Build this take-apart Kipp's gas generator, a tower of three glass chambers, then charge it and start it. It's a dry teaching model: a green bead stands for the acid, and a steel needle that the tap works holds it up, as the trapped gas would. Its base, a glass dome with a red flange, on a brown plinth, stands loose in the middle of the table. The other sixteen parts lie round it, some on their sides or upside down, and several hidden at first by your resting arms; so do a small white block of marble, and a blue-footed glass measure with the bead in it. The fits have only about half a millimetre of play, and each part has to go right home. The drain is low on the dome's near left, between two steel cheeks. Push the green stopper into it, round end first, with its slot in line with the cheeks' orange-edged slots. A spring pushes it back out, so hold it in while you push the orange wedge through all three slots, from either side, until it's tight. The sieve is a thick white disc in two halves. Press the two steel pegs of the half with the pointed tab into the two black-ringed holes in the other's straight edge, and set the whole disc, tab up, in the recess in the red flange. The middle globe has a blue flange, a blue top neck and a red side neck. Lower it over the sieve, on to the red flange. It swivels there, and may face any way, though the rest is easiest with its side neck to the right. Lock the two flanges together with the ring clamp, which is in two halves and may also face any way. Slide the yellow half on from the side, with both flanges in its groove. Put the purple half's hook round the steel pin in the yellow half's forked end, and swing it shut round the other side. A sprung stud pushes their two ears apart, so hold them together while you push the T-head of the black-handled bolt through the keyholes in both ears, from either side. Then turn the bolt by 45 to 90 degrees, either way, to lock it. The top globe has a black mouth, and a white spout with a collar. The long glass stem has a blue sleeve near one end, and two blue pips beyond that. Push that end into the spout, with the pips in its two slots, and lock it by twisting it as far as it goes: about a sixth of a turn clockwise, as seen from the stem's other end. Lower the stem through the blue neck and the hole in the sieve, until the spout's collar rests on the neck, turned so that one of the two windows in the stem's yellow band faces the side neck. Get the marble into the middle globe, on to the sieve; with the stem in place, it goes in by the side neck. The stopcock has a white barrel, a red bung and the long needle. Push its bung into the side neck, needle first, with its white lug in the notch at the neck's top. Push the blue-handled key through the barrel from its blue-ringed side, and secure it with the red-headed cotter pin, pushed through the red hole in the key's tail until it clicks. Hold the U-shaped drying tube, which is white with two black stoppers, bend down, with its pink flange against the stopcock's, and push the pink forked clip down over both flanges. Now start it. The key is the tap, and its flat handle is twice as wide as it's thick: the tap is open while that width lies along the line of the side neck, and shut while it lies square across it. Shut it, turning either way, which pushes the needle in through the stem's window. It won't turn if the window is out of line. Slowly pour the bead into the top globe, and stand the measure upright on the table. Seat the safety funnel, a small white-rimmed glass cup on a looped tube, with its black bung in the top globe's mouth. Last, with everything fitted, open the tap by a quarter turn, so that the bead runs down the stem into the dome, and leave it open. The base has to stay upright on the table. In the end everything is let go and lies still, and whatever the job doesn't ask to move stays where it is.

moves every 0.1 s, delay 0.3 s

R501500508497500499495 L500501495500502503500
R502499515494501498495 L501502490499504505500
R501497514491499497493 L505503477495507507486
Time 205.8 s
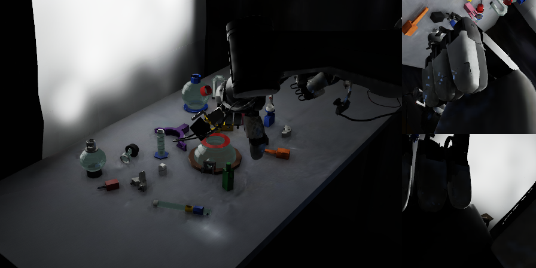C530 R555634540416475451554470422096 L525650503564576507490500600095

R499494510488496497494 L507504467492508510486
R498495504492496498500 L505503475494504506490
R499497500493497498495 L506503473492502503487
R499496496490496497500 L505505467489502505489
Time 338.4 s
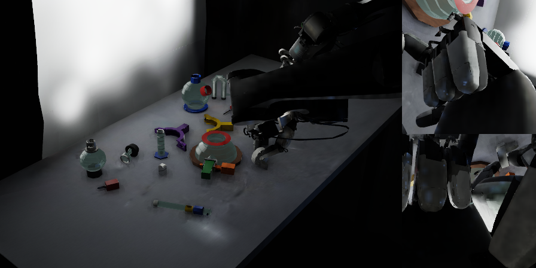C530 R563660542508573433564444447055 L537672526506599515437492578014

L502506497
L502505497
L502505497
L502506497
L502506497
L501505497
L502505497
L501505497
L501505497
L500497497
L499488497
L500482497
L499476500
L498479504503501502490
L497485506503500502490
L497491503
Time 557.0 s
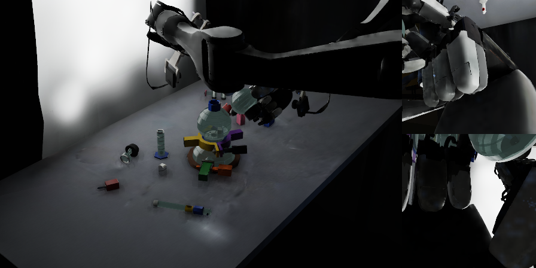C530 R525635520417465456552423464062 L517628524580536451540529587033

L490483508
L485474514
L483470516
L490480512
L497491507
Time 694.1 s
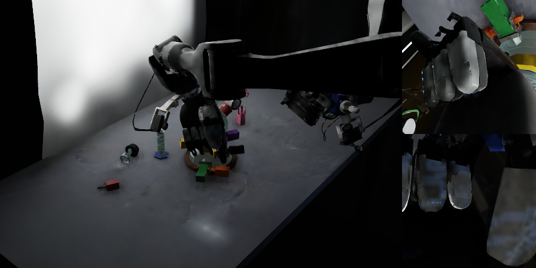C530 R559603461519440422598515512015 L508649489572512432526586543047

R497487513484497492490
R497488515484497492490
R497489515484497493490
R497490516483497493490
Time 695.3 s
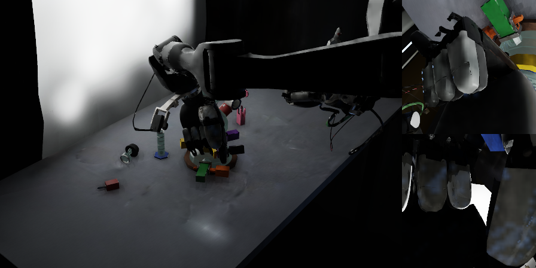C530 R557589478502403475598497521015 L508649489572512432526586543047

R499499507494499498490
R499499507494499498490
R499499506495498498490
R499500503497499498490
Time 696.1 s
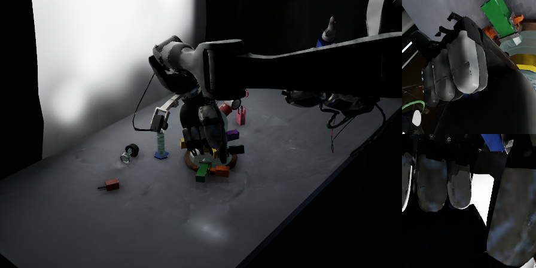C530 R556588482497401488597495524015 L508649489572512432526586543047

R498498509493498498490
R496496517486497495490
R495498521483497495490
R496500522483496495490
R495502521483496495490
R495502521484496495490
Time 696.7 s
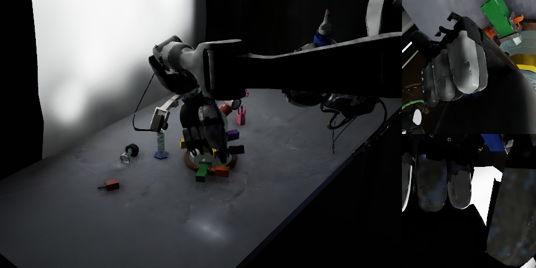C530 R555587488492400504595494530015 L508649489572512432526586543047

R495504521483495495490
R495505522483495495490
R495507521484496496490
R495508521484496496490
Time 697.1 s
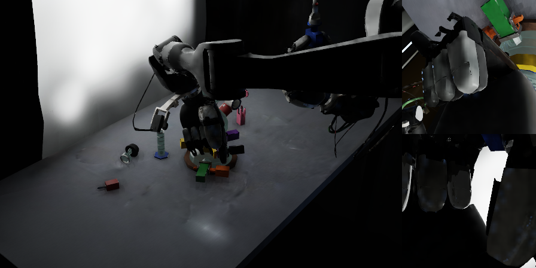C530 R553587497484405528592495538015 L508649489572512432526586543047

R495510520483495496490 L498492496502499497500
R495511520483495496490 L496484493504498494500
R495513519483495496490 L494474491507493494500
R495514519483496496490 L493468491510489495500
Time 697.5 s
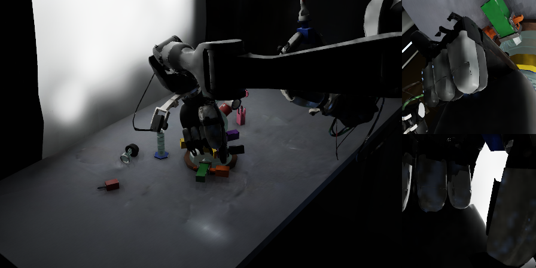C530 R551590506475416549589500545015 L509648489572512432528585544047

R494516517484495496490 L495469494511487497500
R494517516484495497490 L496474496511485499500
R494519515484495497490 L499480500511484500500
R494520515483495497490 L502483503511484502500
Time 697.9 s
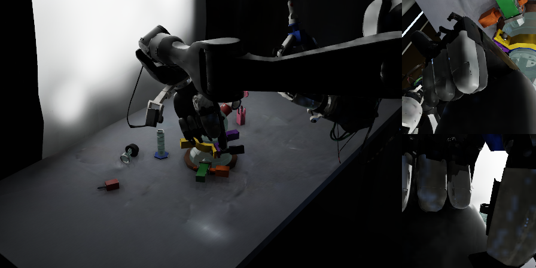C530 R549595514466433566586507551015 L507637487581513442528577557047

R494522513483494496490 L504486506510484502500
R494523511483494497490 L506488508509484502500
R494525509484495497490 L508490510509484502500
R494526508484495497490 L510490511510485501500
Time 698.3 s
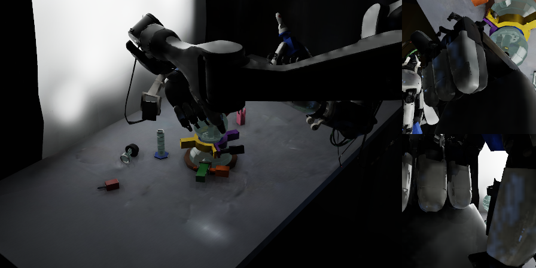C530 R546603521458453577582517555015 L508630489591520464513569571047

R494528506483494497490 L512489513510485500500
R493529505483494497490 L513489513510484500500
R493531501483494496490 L516489515510485499500
R493532499484494496490 L518488515510486498500
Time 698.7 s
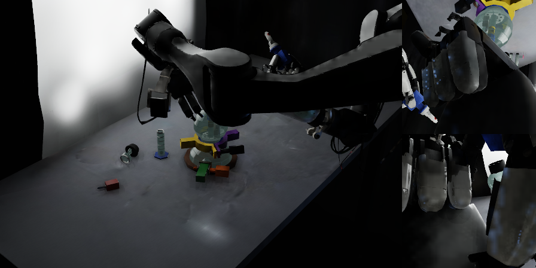C530 R543613525449475582578527556015 L512626495597523488495560579047

R493535495484494496490 L522488515510487496500
R493536493484494496490 L525489514510487495500
R496523494490496498490 L516494507506492497500
R496522492492496497490 L519495505505494496500
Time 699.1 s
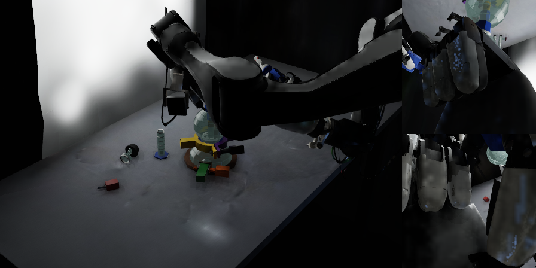C530 R540626526441498581575537555015 L519621502597519512479550584047

R494528489489495497490 L524492510506491493500
R495524491491496497490 L522494507506493494500
R495520492493497497490 L525497504504495494500
R493518494494497498490 L526498504503494492500
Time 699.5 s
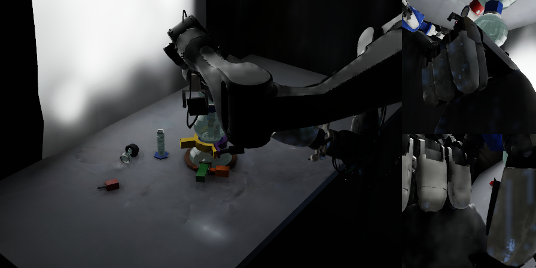C530 R538636524436513576572544554015 L526618507596509528471545585047

R493516496495497498490 L527498503503495492500
R496509497498498499490 L517500501501497496500
R496504500 L513502499500498497500
R495502503 L514502500500498495500
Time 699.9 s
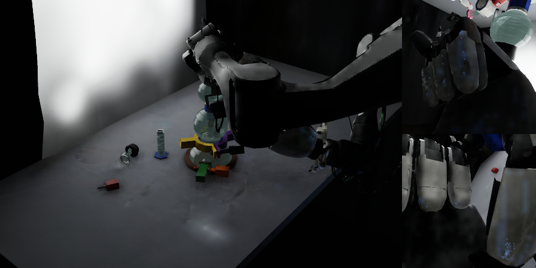C530 R536644522434523571572546552015 L535616509594497535469543585047

R495501504500500500490 L514502500500498495500
R496501504 L513502499499499496500
R496500503 L511501500500499497500
R496500503500500500490 L509501500500499497500
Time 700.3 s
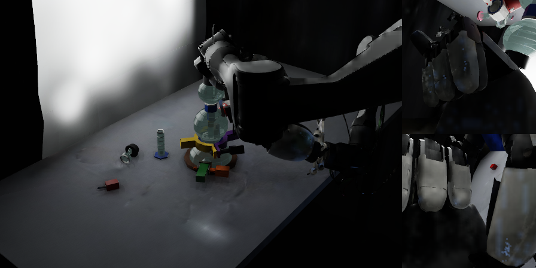C530 R535646522433524571572546552015 L540616509592492538469545584047

R496499503 L509501499500498497500
R496499502 L509502499500498497500
R496499502 L508502499
R497499502 L505501499
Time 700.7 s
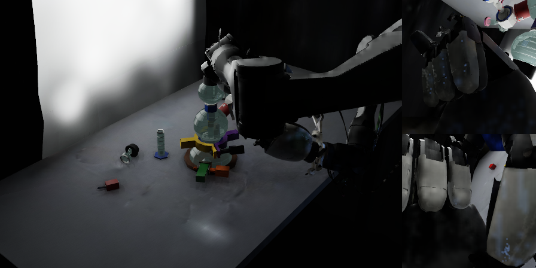C530 R534646523433525570572546552015 L543617510591488540469546583047

R498499501 L502500500
hold
hold
hold
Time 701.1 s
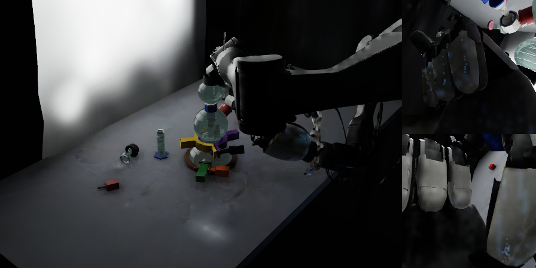C530 R533646523433525570572546552015 L545617510590486541469547583047

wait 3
R503500498 L499493506503499499500
R506500496500500502490 L498485513507498498500
R503500499 L494477520511496498500
R499501502 L493473524513495498500
R498501504 L492476521512495498500
R499501502 L492476520511495497500
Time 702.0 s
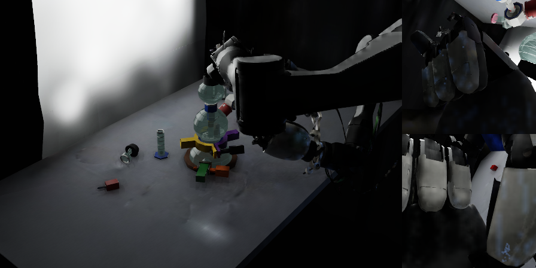C530 R533645523433523570571547553015 L545612513589481542468541585047

L491473521512494497500
L492476519511494498500
L490476519510493498500
L489474520510491497500
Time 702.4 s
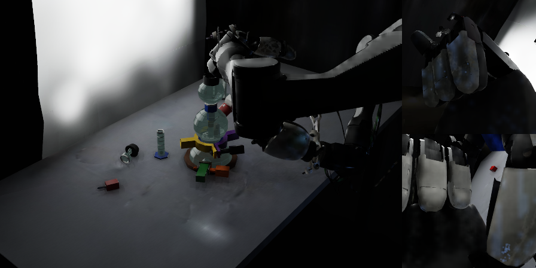C530 R533646524433523570571547552015 L542602521584470544464528589047

L491477517509493497500
L490478517509491497500
L488475520509488495500
L492484514506491497500
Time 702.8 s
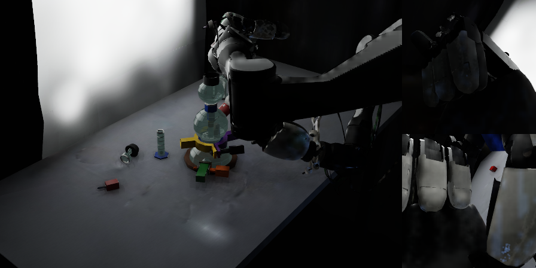C530 R533646524433523570571547552015 L538592529578461549455518587047

L496489512502491497500
L494489515502487494500
L495491515501485492500
L499498513499485492500
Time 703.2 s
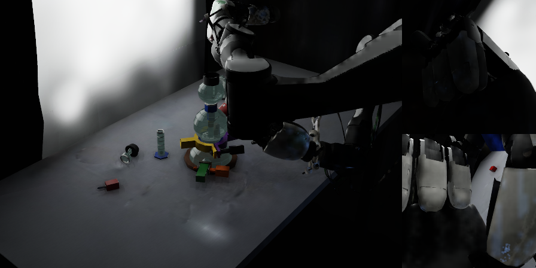C530 R533646524433523570571547552015 L534586534568452556443514581047

L505506510495487491500
L509513507492489490500
L513517504491490490500
L516520502490491489500
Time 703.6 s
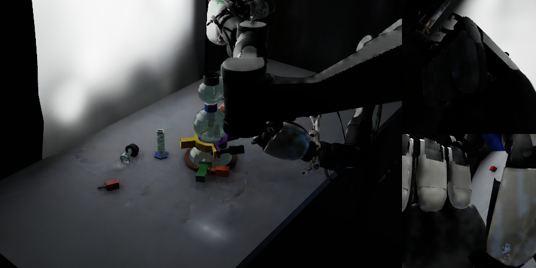C530 R533646524433523570571547552015 L530585540547446570429524566047

L520522501489493489500
L522522500488495489500
L523521498489496490500
L521518497490497491500
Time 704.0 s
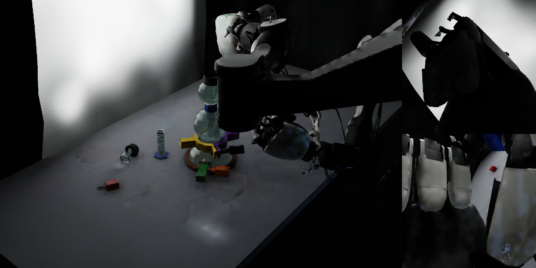C530 R533646524433523570571547552015 L534592540527450582426544551047

L518514498492498493500
L515511499494499495500
L512508499495499496500
L510507498496499497500
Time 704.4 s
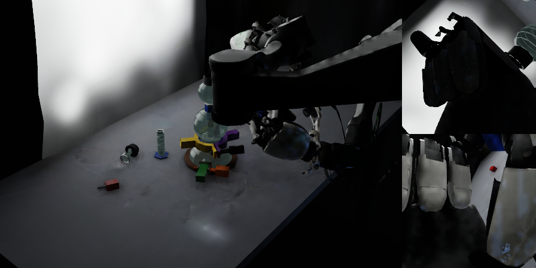C530 R533646524433523570571547552015 L541601539516461591431561538047

L508505499497500498500
L508505499497500497500
L507505499497500497500
L507504499497500498500
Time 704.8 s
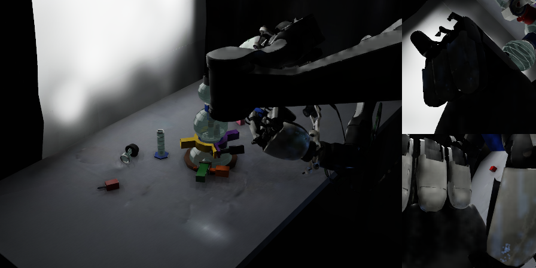C530 R533646524433523570571547552015 L544604538512465593433566534047

L506504499497500498500
L504502500
L502500501
hold
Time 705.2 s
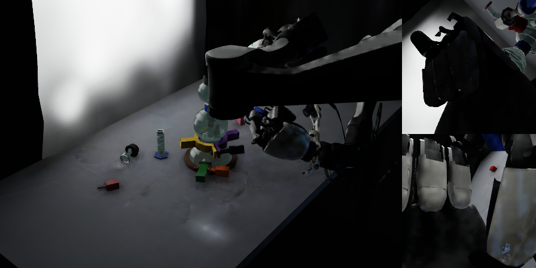C530 R533646524433523570571547552015 L546606538510469595435570530047

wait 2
R502500496500500499490 L499501502498501503500
R505501492500500498490 L497502503496503506500
R502500497 L496502504494505509496
R497499502 L494503506493506512500
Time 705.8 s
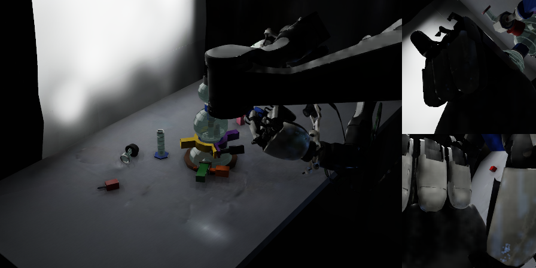C530 R533646524433523571571547552015 L547606538512471595435570530047

R497499503 L494503507493507513500
L495504507493507513500
L495505506493507513500
L495505506492508513500
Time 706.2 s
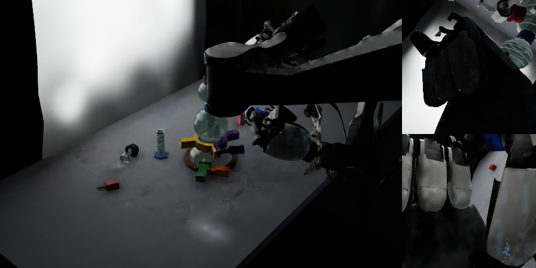C530 R533646523433525570572546552015 L546608539526484595427561530047

L495506506492508513494
L494506506493507513494
L495507505493508513494
L495507504492508513500
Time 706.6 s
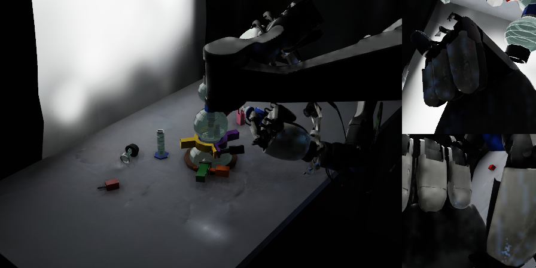C530 R533646524434524571572546552015 L544611540538501592420550533046

L493507505492507513495
L493508505492507513500
L493509504492508513495
L493510503491508513500
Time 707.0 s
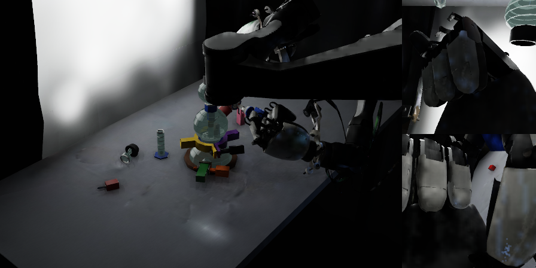C530 R533646524434524571572546552015 L542615541547520586415538537041

L492510503491507513495
L492509504492507513500
L492509504492507513495
L492510503491507513500
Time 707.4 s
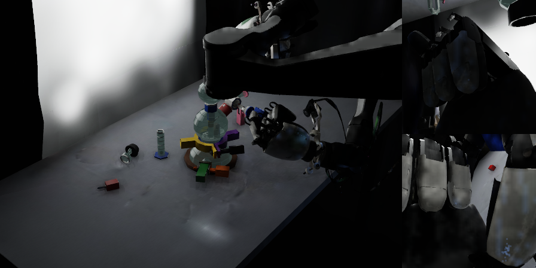C530 R533646524434524571572546552015 L539618542550540577414525544037

L491510503490507513495
L491509503491507512500
L491509504491507512495
L491510503491507513500
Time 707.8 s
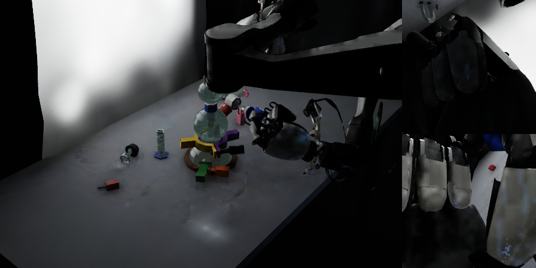C530 R533646524434524571572546552015 L535621542548559565415514550032

L491510503491507513495
L491511503490507513500
L491511503490507513500
L492512504490506513500
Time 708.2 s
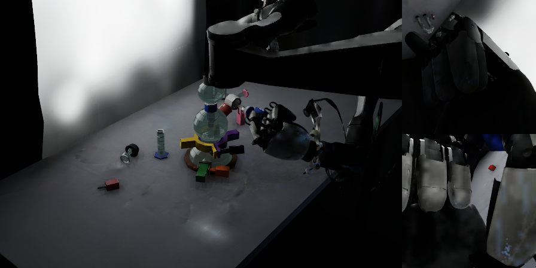C530 R533646524434524571572546552015 L531625543541575552419505558028

L493514504490507512500
L494516504490507512500
L495520504490507512500
L497523504491506510500
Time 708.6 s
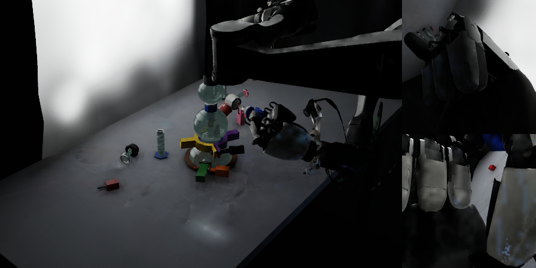C530 R533646524433524571572546552015 L526628544529588537424498565027

L500517503494504505500
L501515502496502503500
L500514502498502503500
L500514502498502502500
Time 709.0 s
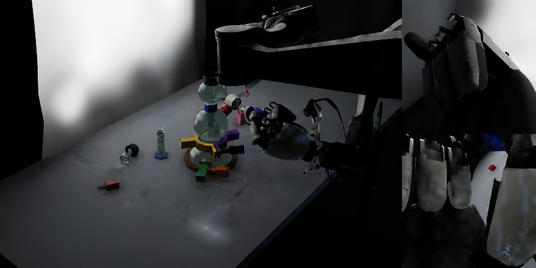C530 R533646524433524571572546552015 L524635545519595524430496572027

L501514501497501501500
L501511501
L501509502
L501509501
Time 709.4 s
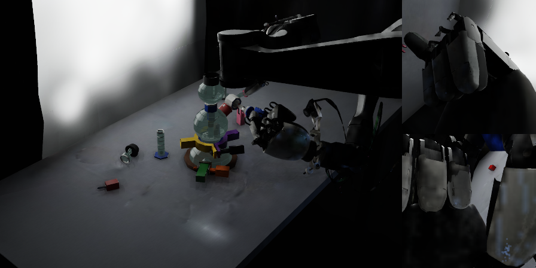C530 R533646524433524571572546552015 L524639546516596522432495573027

L501509501
L501508501499501501500
L500505501499501501484
L501503501500500500484
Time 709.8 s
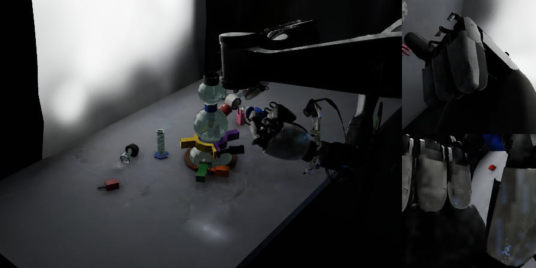C530 R533646524433524571572546552015 L524642546516596521432495573027

L500502500500500500490
hold
hold
hold
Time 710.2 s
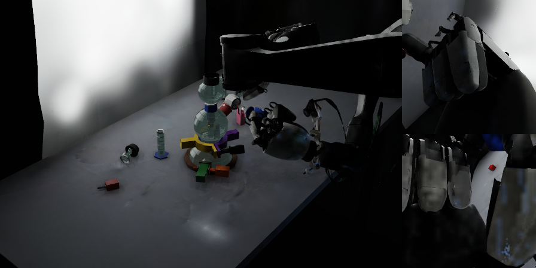C530 R533646524433524571572546552015 L525643546515597521432495574012

hold
hold
hold
hold
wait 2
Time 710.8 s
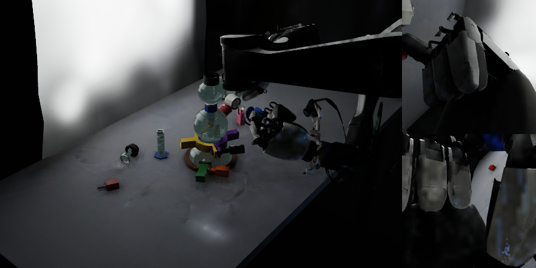C530 R533646524433524571572546552015 L525644546515597521432495574012

hold
R498500503
R495500506
R494499508
R495499508
R496500507
R496501506
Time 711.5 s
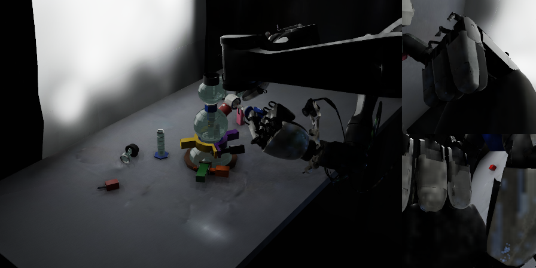C530 R532646525433525570571547552015 L525644546515597521433495574012

R496501506
R495500507
R495500508
R495499509
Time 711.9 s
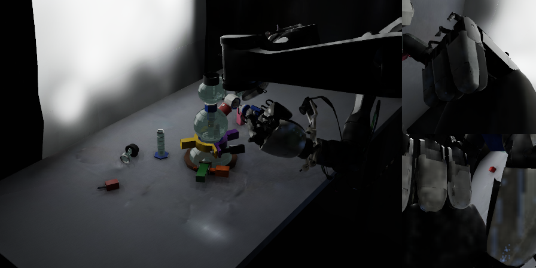C530 R531646526432525569571547552015 L524643547514597521433494574012

R495499510
R494499512
R493499513
R493499514 L502501499
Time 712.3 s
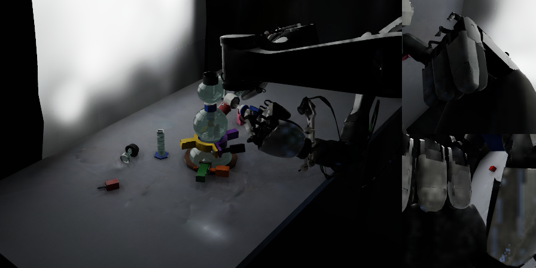C530 R530646526432525569571547553015 L524643547514597521433494574012

R493499515 L503501499
R493499516 L503502499
R492499517501503500490 L504502499
R491500518501503500490 L504502499
